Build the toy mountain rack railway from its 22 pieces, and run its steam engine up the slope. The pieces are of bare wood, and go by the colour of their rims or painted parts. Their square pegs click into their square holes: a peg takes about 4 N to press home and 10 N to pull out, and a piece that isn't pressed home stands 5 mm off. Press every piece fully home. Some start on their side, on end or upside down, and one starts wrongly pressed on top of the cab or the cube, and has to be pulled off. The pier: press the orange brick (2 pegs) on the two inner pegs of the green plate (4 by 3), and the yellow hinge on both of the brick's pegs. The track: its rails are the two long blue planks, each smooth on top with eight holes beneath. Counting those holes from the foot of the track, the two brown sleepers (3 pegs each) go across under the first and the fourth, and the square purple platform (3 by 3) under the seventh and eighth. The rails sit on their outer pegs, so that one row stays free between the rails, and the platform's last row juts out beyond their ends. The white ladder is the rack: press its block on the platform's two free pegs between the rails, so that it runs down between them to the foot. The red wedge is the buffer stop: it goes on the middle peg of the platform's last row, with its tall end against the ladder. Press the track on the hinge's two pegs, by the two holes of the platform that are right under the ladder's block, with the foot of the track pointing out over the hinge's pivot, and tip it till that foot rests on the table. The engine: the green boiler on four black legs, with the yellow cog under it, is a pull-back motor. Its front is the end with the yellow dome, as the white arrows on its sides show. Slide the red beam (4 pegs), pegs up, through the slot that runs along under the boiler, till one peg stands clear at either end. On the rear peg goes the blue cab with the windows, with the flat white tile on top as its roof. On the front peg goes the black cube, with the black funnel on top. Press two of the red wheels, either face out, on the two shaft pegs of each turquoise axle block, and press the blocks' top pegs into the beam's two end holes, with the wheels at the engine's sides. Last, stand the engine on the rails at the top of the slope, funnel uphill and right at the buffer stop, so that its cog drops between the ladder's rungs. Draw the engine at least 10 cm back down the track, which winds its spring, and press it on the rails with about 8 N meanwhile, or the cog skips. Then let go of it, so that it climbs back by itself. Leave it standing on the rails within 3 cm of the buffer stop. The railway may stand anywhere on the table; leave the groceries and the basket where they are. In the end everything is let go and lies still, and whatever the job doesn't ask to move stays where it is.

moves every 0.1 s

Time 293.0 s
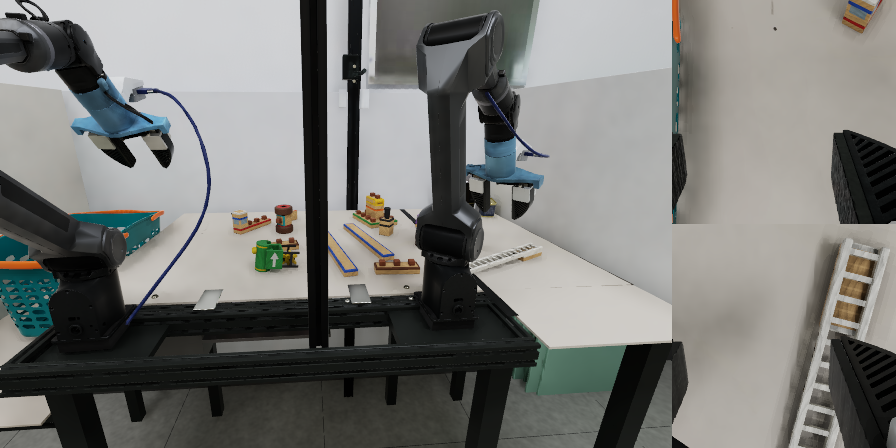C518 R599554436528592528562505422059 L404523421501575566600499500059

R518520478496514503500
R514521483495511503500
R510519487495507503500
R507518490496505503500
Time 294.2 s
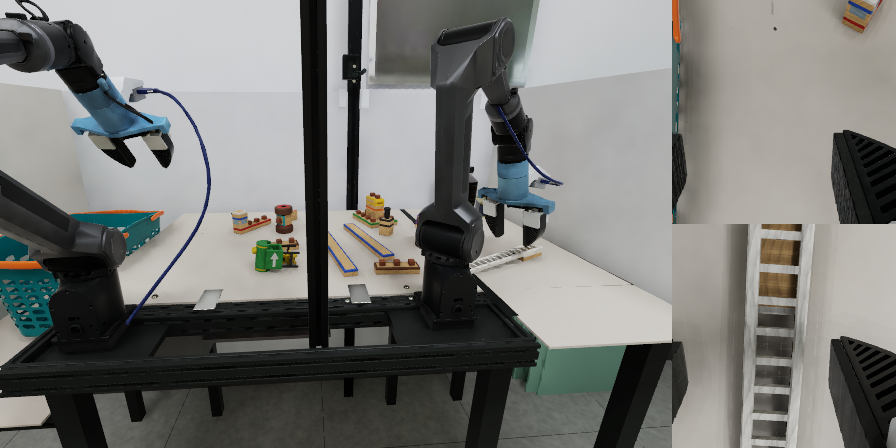C518 R604567429522596514548501412059 L404523421501575566600499500059

R503501498
R503500498
R503500498
R504500498
R503500498
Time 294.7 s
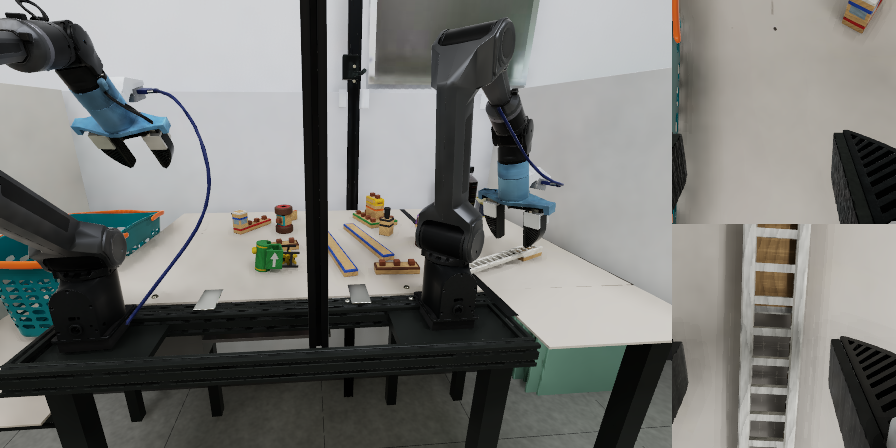C518 R604567428522597513548501412059 L404523421501575566600499500059

R502499499
R502499500
hold
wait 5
R501507500500502500500
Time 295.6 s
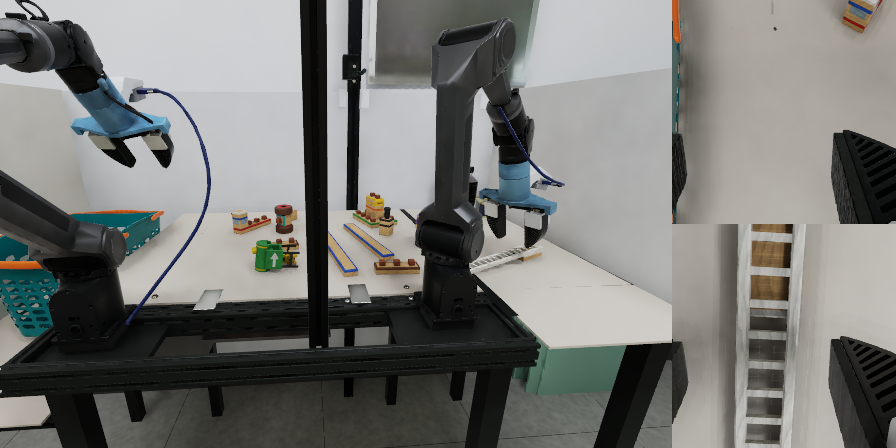C518 R605567428523597513547501412059 L404523421501575566600499500059

R502513501500504500500
R502516501500506500500
R499513499500504500500
R496513498
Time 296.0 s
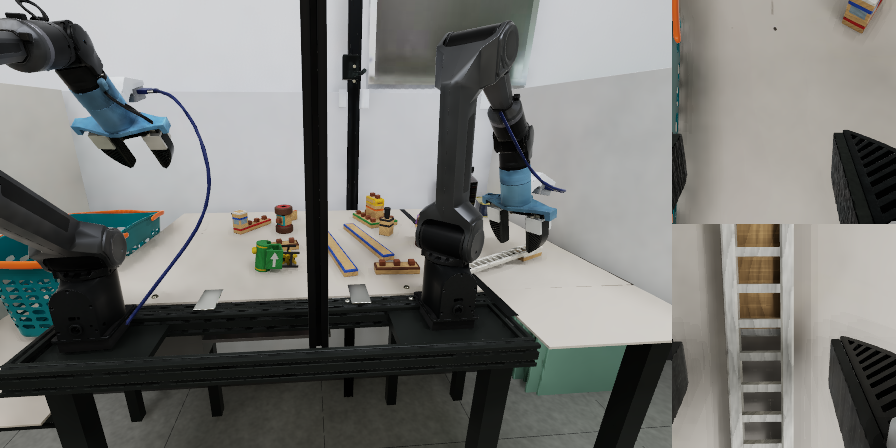C518 R607570428524596512542501409059 L404523421501575566600499500059

R496512498
R496513499
R495513499
R495513499
